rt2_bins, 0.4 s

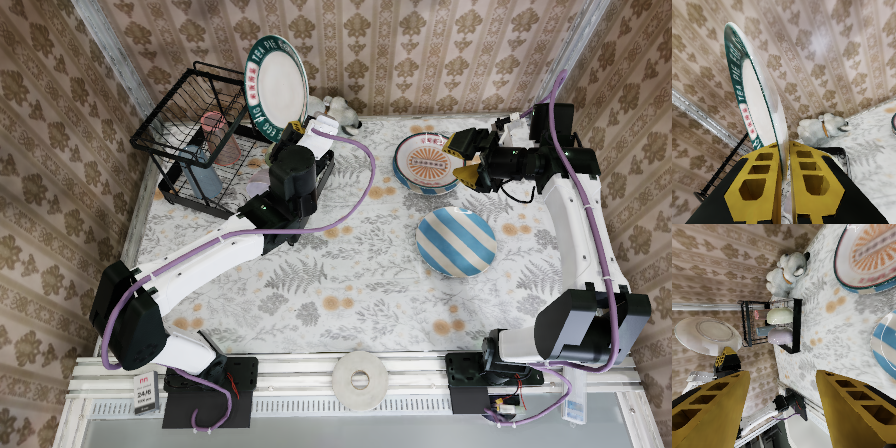R 346 -212 303, 48 72 -50, -18 -47 -86, 64. L 394 92 357, 100 6 -5, 3 -85 -53, 6. Camera -162 8 948, 50 2 -87, -1 -100 -3

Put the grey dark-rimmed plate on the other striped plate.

0 107 153 148 133 123 139 86 117 122 121 153 137 113 255
